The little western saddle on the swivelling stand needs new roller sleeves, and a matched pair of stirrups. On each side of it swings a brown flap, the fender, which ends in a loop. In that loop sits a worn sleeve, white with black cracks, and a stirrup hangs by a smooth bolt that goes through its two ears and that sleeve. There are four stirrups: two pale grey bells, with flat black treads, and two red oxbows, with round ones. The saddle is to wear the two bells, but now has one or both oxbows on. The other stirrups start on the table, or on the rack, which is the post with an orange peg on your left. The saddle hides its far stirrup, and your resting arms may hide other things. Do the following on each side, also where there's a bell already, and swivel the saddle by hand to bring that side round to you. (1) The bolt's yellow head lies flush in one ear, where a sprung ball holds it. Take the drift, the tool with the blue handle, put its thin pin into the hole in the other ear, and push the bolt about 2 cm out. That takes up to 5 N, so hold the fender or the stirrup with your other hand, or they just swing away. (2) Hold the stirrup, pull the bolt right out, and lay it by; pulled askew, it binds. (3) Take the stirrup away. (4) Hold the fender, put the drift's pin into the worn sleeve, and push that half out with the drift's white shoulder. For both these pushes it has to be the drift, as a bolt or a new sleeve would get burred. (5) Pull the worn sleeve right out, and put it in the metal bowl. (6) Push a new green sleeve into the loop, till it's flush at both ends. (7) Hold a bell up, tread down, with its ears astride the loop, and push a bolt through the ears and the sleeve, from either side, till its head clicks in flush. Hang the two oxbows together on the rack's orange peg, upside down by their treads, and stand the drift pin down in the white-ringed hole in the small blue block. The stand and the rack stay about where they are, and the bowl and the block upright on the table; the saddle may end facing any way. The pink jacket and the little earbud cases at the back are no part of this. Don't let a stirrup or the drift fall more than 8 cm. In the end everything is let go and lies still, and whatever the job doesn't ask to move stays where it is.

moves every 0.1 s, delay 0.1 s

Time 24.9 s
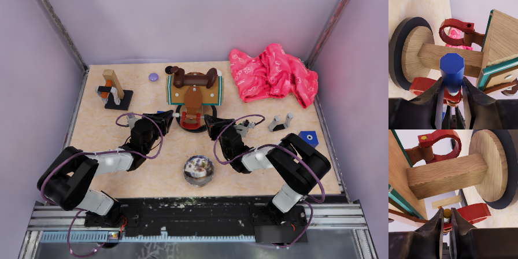C561 R509708381476525594499597474011 L470703383522527594507404526022

R499502498 L492503498
R500502498 L493503498
R500502498 L493503498
R500502498 L494503498
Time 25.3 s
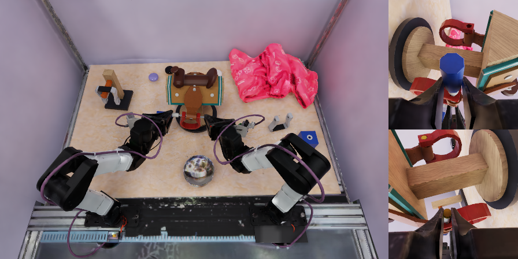C561 R509708381475524594499597475011 L470703382522527594507404526022

R500502498 L495502499
R500502498 L497502500
L498502500
hold
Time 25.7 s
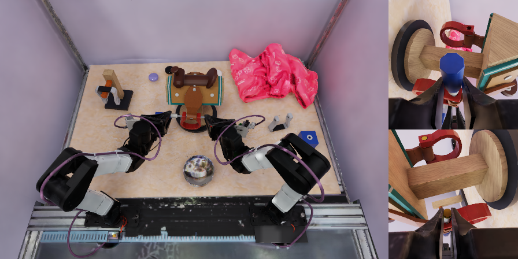C561 R509708381476524594498597475011 L468704382520527594507404526022

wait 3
L502499500
L502499500
L502499500
L502499500
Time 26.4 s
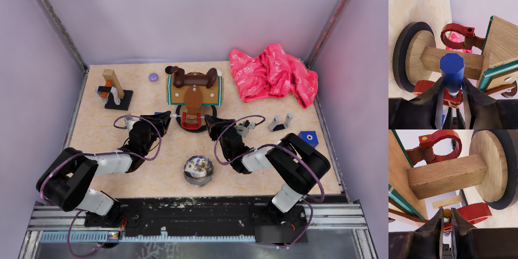C561 R509708381476524594498597475011 L468704382519527594506404526022

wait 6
L494499501
L485499501
L478498501
L474498499
L482500497
L493503495500504502490
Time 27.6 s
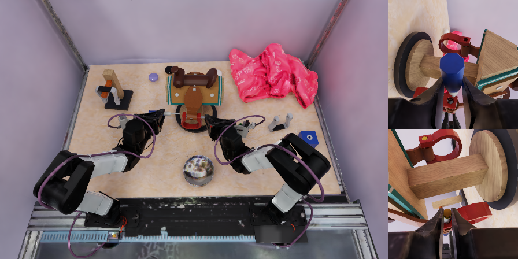C561 R509708381476524594498597475011 L460702384516525595503403525022

L499502473491507507490
L497499451482508511490
L494504443471510516490
L495517445463512519490
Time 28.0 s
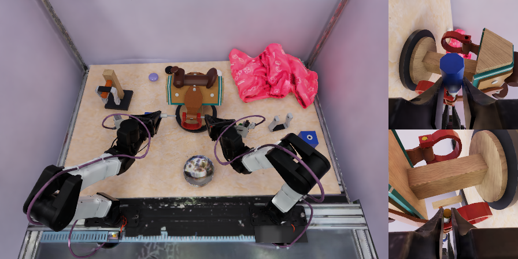C561 R509708381476524594498597475011 L459698378519531593506405530022

L497545457452514523490
L496566460445515524490
L493572460442516522490
L490564462443515518490
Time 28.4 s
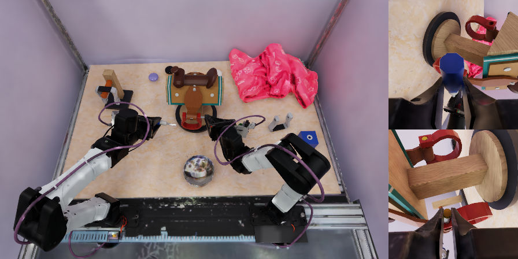C561 R509708381476524594498597475011 L460700370521563575524423559022

L490553465446514512490
L492546467448514508490
L493547469448512505490
L494547469448511503490
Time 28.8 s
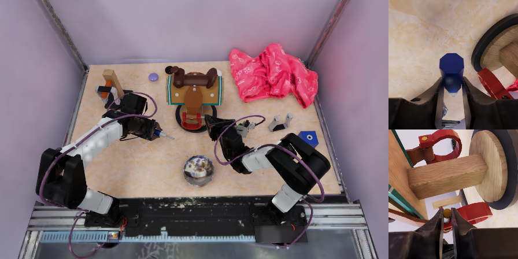C561 R509708381476524594498597475011 L457719368515595527539469587022

L496541471460509501490
L496533472472507499490
L497525473483505498490
L499522480490503498490
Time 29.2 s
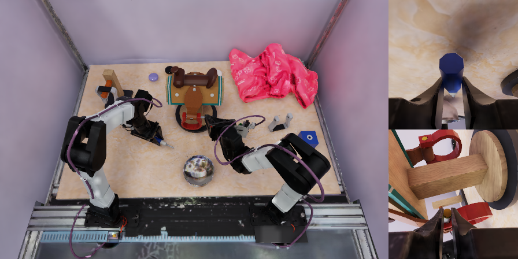C561 R509708381476524594498597475011 L457731365515599498544495590022

L498518483492502499490
L498515484493502499490
L498509486493502499490
L498506486494502499490
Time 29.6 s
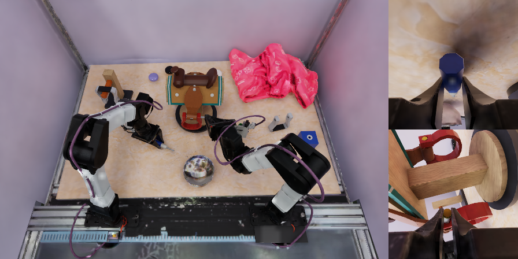C561 R509708381476524594498597475011 L457734365515599497544496590022

L498505485493502499515
L498504485493502499515
L498503485493501499513
L497502487494501500500
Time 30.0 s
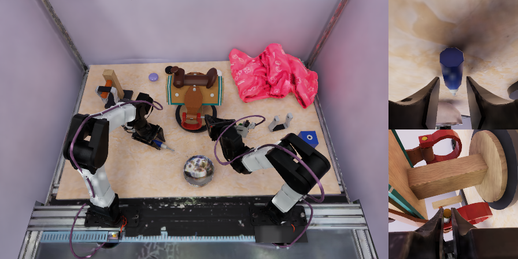C561 R509708381476524594498597475011 L457735364516599496545496589036

L496498488494500501500
L496493489495500501500
L497476489497502502500
L498458491500504502500
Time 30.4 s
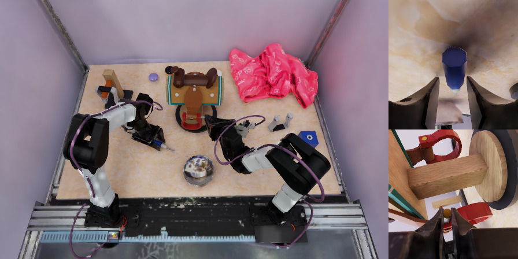C561 R509708381476524594498597475011 L457735363516598493546498589036

L502457493512514506500
L505461495523523509500
L506473493530529513500
L505487491531531516500
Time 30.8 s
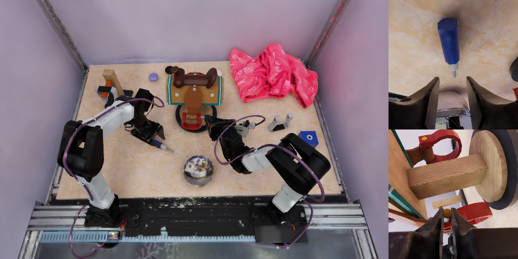C561 R509708381476524594498597475011 L459724361513599503556490582036

L502494499534530517500
L503494507538529518500
L506490512541527517500
L508485516544526517500
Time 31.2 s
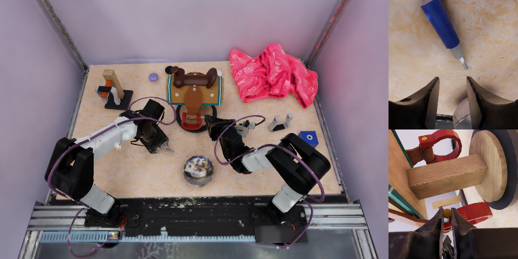C561 R509708381476524594498597475011 L462724355505595531583479551036

L510482520546523517500
L512480522548521517500
L515477525550517516500
L518474526552514515500
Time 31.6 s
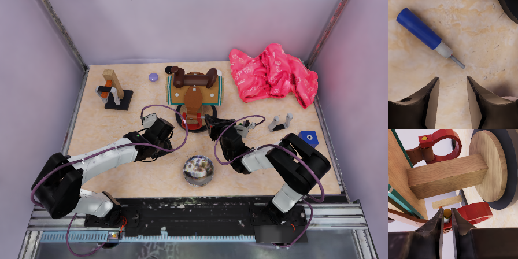C561 R509708381476524594498597475011 L466724353504581559595479522036

L523467532554509513500
L528461536556505511500
L537454549552499507500
L542452557548495504500
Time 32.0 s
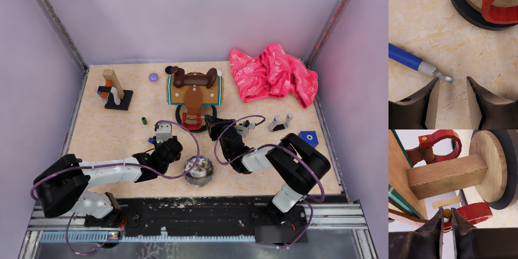C561 R509708381476524594498597475011 L473724357508550586600491496036

L531453547536493499500
L521452532526493494500
L512451518518494490500
L508461511513495491500
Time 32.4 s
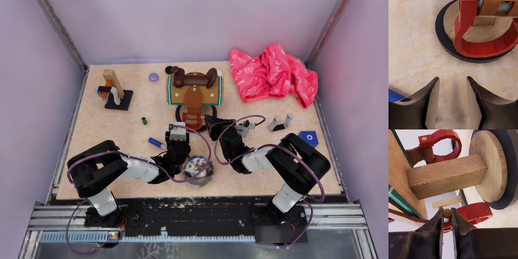C561 R509708381476524594498597475011 L481721368505526597600501495036

L505471506509496493500
L505476504507497494500
L505480503505498495500
L504485502503499496500
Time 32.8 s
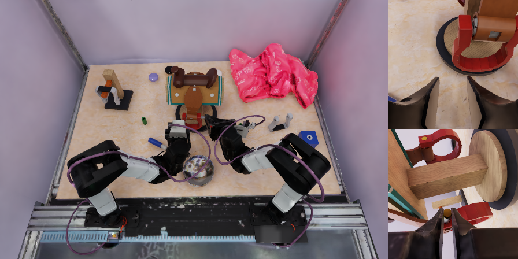C561 R509708381476524594498597475011 L482716370503519598600497497036

L502491501502499497500
L500497500
L500502499
L500504499
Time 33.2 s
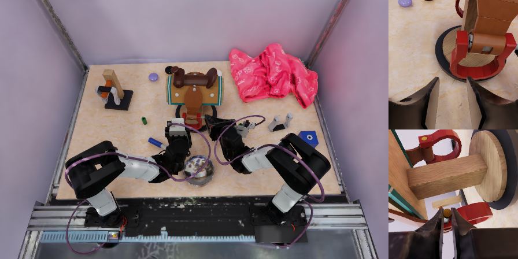C561 R509708381476524594498597475011 L482712370502515599600494499036

L500504499
L500504499
L500504499
L500504499
L500504499
L500504499
L500504499
L500504499
L500504499
L500504499
L500503499
L500503499
L499503500
L500511506498501499500
L500518512497502497500
L500520519497502496500
L500515525498501495500
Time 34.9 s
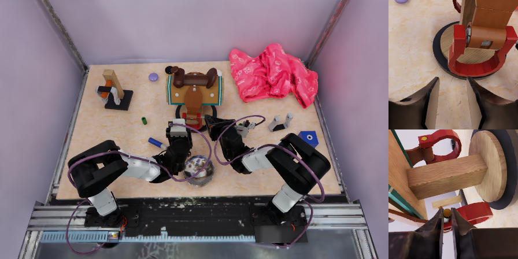C561 R509708381476524594498597475011 L483717371504519598600495497036

L502504528501501494500
L506496529503501494500
L508490523504501494500
L507488517504501494500
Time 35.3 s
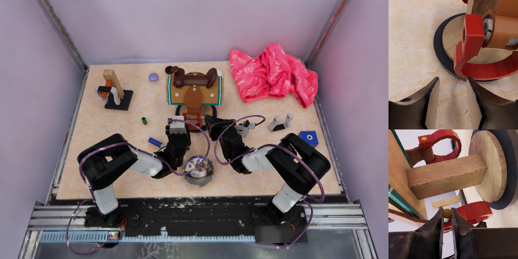C561 R509708381476524594498597475011 L482722377504521598600493497036

L505487511504500496500
L503488510503500496500
L502488510503499497500
L502489509503499497500
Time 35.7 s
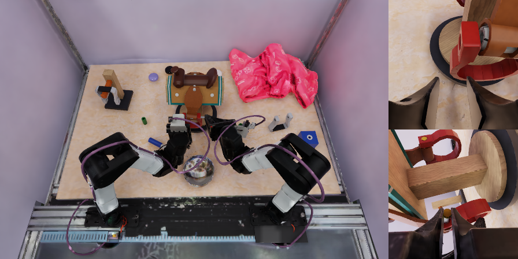C561 R509708381476524594498597475011 L483721378506521598600492496036

L501490508503499497500
L500494505
L500497502
hold
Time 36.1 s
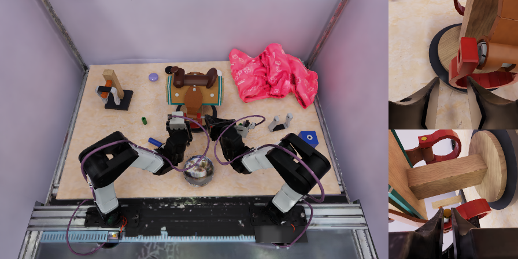C561 R509708381476524594498597475011 L483719380505518598599489497036

hold
L500501500500500501464
L500501500500500501464
L500501500500500501478
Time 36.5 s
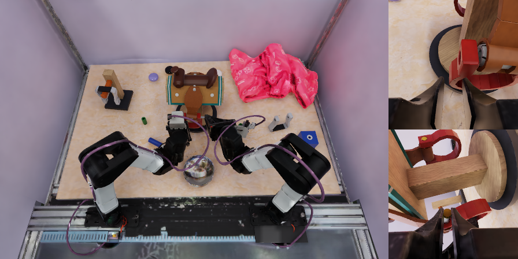C561 R509708381476524594498597475012 L484718381506517598599488496012

L498504499499500502488
L498504499499500502488
L498504499499500501488
L498504499
L498504499
L498504499
L498503499
L498503499
L498503499
L499503499
L498503499
L498503499
L499503499
L499503499
L498503499
L499503499
L499503499
L499503499
L499503499
L499503499
L499503499
L499503499
L499503499
L499503500
R502499501 L499501499501498502490
R505500502 L499500499503497503490
R509500502 L499498499504496505490
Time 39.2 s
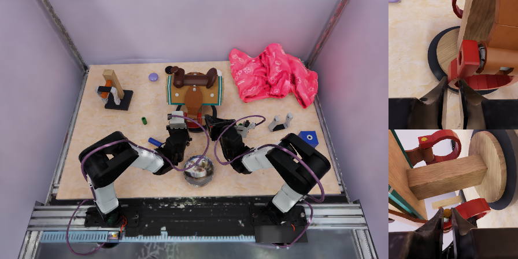C561 R509708381476524594498597475012 L484718381506517598599488496013

R512500501 L499497499505495506490
R515500501 L498497499504495506490
R518500500 L496497500503495506490
R519501500 L494498500502495506490
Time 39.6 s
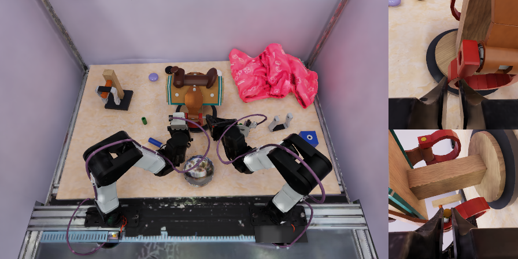C561 R511709381473524593498597474012 L485718380506514599599489496013

R521501501 L494498500501495505490
R522501501 L493499500501495505490
R523501501 L492499500501494505490
R523501501 L492499500501494504490
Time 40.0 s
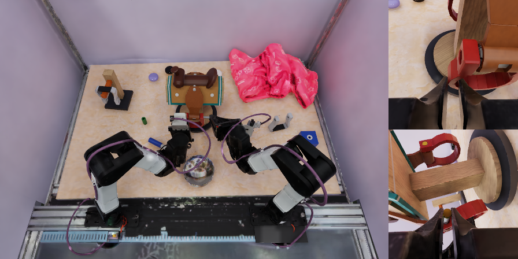C561 R514709381472524593498597474012 L485717380506513599599490495012

R523501502500503499490 L492500500501494504490
R521495504502503501490 L495495501502496501490
R516478508506503505490 L501484503504497495490
R511467512510504508490 L504484503504499494490
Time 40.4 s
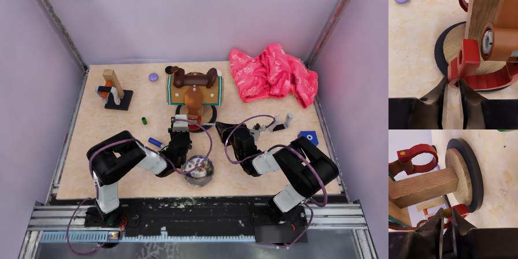C561 R521719378474536589507593465012 L481721380499516599600499501012

R507463513512504509490 L507485503504501494490
R504463513512504509490 L508485503503502494490
R504464513511504509490 L508486503503502494490
R504463514512505509490 L508486503503502494490
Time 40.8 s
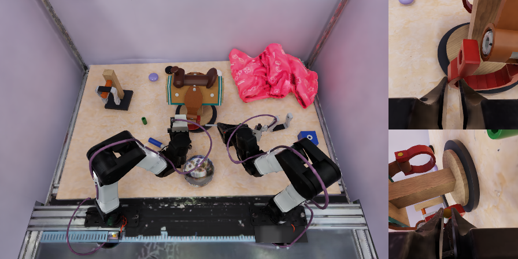C561 R522718377473536589508593464012 L481721380498515599600499502012

R504463515512506509490 L508488503503502494490
R503465514511505509490 L507491502502502496490
R502468513510505508490 L506495501501502497490
R502473511509504507490 L504498501
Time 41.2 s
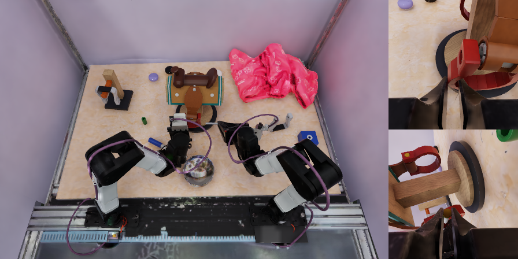C561 R523715379474532591505595468012 L482718381499513599600495501012

R500478509507503506490 L503500500
R499485507505502504490
R498490505503501502490
R498495503
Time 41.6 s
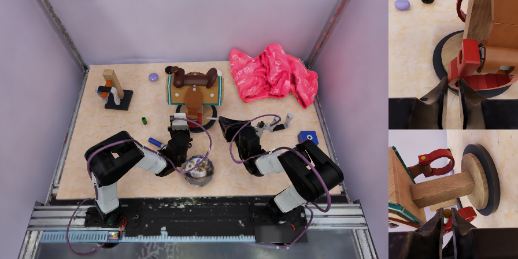C561 R523710381475525593499596474012 L483717381501512599600494500012

R498499501
R499502499
R499503499
R499503499
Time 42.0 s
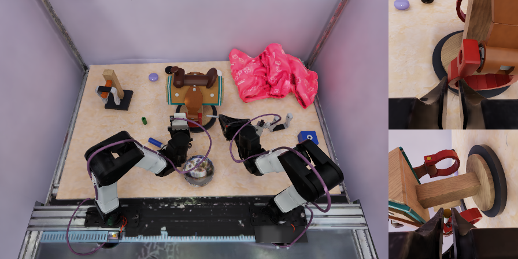C561 R523709381475524594498597475012 L483717381501512599600494500012

R499503499
R499503499
R499503499
R499503499
R499503499
R499503499
R499503499
R499503499
R499502499
R499502499
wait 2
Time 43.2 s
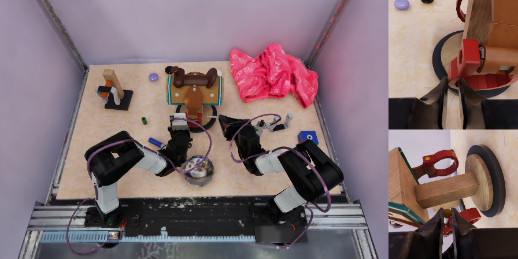C561 R523709381475525594499597474012 L483717381501512599600494500012

hold
R502502491489495492490 L499498491
R504502481478491485490 L499495482
R507504471468487479490 L498492473
R511514465462486476490 L495491467
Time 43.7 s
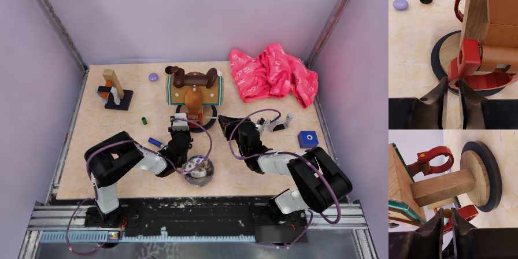C561 R523705380473532591505594467012 L484716379502512599600493499012

R514543456452484473490 L480488470494500514490
R516566447444483472490 L469485475490500526490
R519568440442482476490 L457484481484502538490
R519562438442482480490 L452489483480505547490
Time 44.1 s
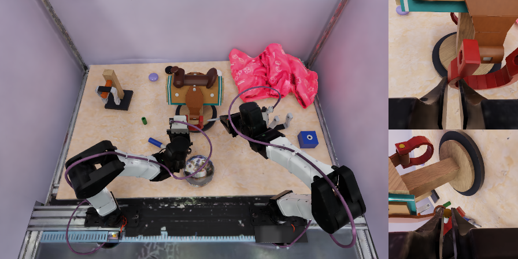C561 R524704374472564571527577442012 L483707371504514599600497496012

R519556437443483485490 L450500485475508553490
R517551436444483489490 L448509485471511556490
R516550435445485494490 L445518483466513556490
R516549435446487498490 L445520480464515554490
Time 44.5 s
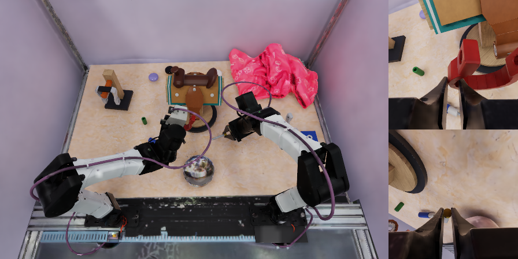C561 R529720362476595521547530417012 L471698369500534594592537487012

R512543447459491500490 L445522478461518550490
R508536459472494501490 L444523477459519547490
R504528472484496502490 L443526475457521542490
R503528479490498501490 L444528474455522538490
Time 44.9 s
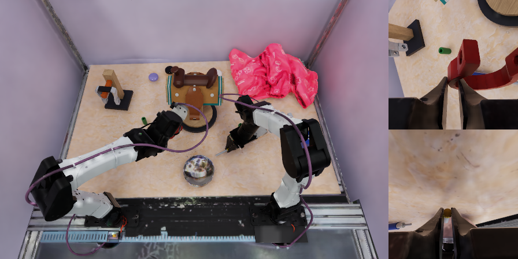C561 R531731354476597492553506416011 L456699366493561579569560460012

R505525480491499500490 L445536473452524533490
R506520480492500499490 L446542472449525529490
R506512482493500499490 L447550471447526522490
R506509483493500499490 L448552470446526516490
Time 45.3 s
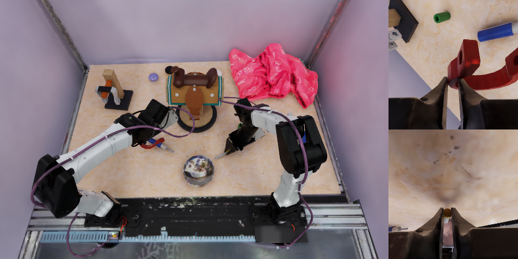C561 R530735354476597491554505416011 L442705363486582555548554431012

R506508481492500499515 L452559470447525508490
R507508480492500499515 L456563470449525502490
R506506482492500499514 L471557474461520499490
R505503486494500499500 L485548476472516498490
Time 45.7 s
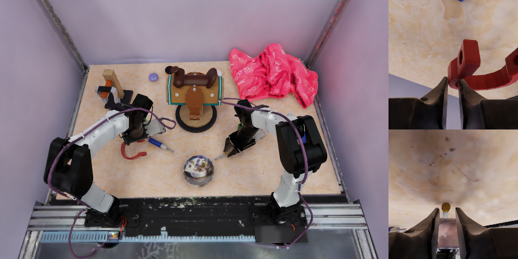C561 R531736352476596488554503416025 L425723359484598513531517407012

R503497491496500499500 L496541478482512498490
R503492493497500499500 L500541480487509498490
R502475494 L499533482490506499490
R501458496499500500500 L498524483491504500490
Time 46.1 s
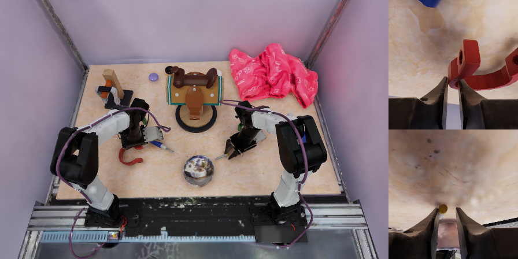C561 R532736350476596486554501416025 L424730358487599506524509403012

R494451508514503503500 L498516484492503500490
R487449521528505507500 L498516484492503500490
R482456526537507510500 L498515484492503500517
R479467529540508512500 L498515483492503500517
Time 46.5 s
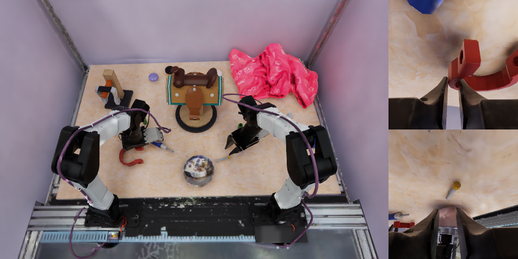C561 R531724352472596499552514416025 L424731358487599506524509403012

R477474532541509514500 L497513484492503500515
R476473540543510517500 L498505488493502500500
R474467545545511520500 L499494494496501500500
R473460549546511523500 L499489495
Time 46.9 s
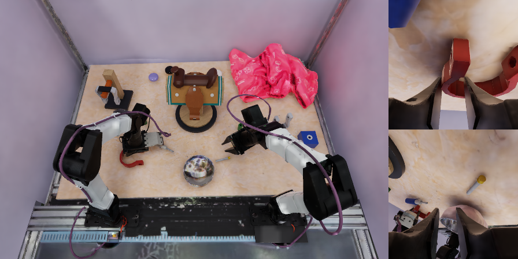C561 R526720355461587531543547423025 L424735355487599501521504402028

R472455550547511526500 L500470496498497500514
R472449550548510529500 L501452497499494500514
R472443548548509531500 L508450500500481498510
R472437547549508533500 L513455499502467497500
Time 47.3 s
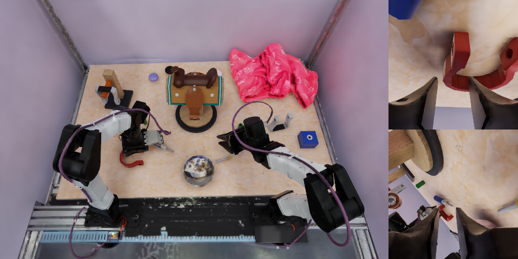C561 R520718364450559563523580444025 L425729357488599501523504403041

R478442537539506527500 L516469494500456496500
R484445527531505522500 L517479491498450496500
R489448518525504516500 L518485491497448495500
R493453513519503512500 L520488493497446495500
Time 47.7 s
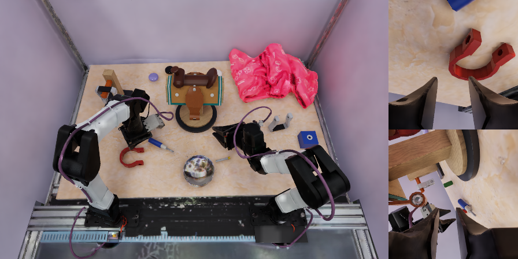C561 R516713371445535576507593463025 L431722359493600501558505419041

R495465508514502508500 L520488494497445496500
R496475505509502506500 L520487496497444496500
R497480504507502505500 L520489497496444496500
R497483503506501504500 L520490498495444496500
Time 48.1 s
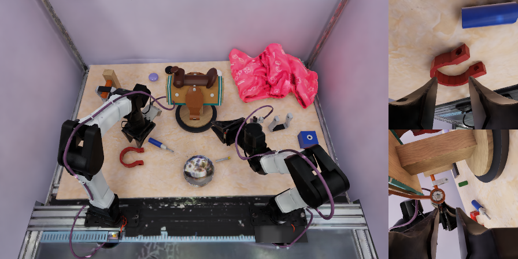C561 R515708373444526579503595470025 L437722360498600499589501455041

R498487502505501503500 L520491499495444496500
R499491501503500502500 L521492500494444497500
R499495501 L522493501494444497500
L522493503493444497500
